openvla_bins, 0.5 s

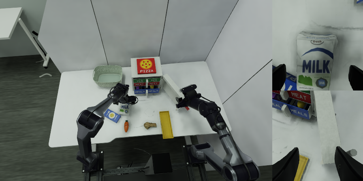R 259 40 896, -27 -18 95, 90 -38 19, 50. L -76 85 1048, 2 41 91, 100 1 -2, 88. Camera 1038, -2 -48 -88

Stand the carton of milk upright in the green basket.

128 128 128 128 128 128 127 129 148 162 88 128 128 224
